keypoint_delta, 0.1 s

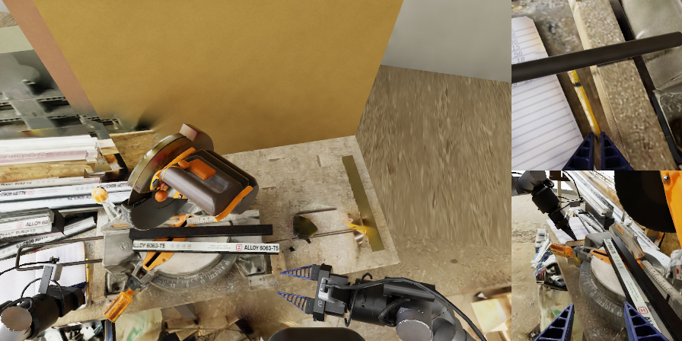R 54 919 225, -95 18 24, 21 -14 97, 43. L -509 1162 284, 23 73 64, 97 -18 -15, 8. Camera 1196, -1 87 50, 100 1 0

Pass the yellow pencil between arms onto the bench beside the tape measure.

R500500500501499504499500496 L500494493495501502504499500
